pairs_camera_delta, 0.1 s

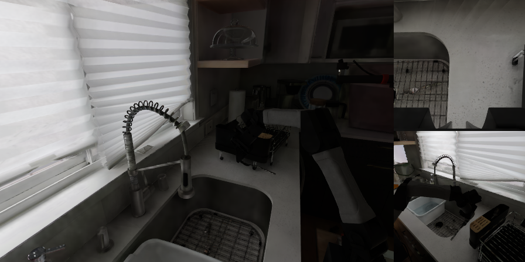R 200 135 939, -54 69 48, 41 -28 87, 18. Camera 565, -2 -93 -36

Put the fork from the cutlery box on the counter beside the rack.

position x=-2 y=+23 z=+15 rotation rx=+1.3 ry=-1.3 rz=-5.0 grip=-17
